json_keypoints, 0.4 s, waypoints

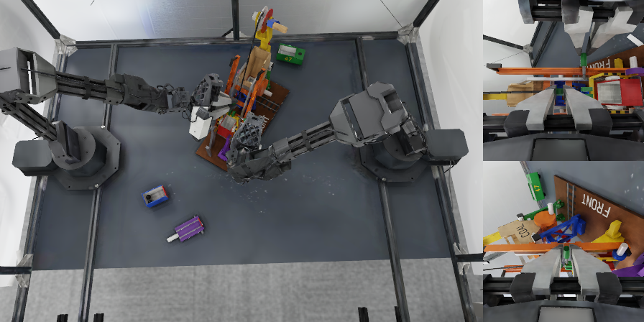R 56 -32 122, 81 -19 -56, -49 32 -81, 9. L 111 15 155, 18 -88 -44, -50 31 -81, 9. Camera -319 -13 968, 30 1 -95, -2 -100 -1
{"right": {"points": [-41.2, -8.6, 188.9, 62.8, -36.3, 133.9, 48.8, -27.1, 110.3]}, "left": {"points": [89.9, 120.0, 208.4, 104.1, 19.1, 143.2, 118.8, 10.1, 166.9]}}

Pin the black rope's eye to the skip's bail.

{"right": {"points": [-41.5, -8.8, 188.7, 60.4, -34.9, 130.1, 50.7, -28.6, 113.8]}, "left": {"points": [88.7, 121.8, 204.7, 104.9, 19.9, 142.6, 115.0, 13.6, 158.7]}}
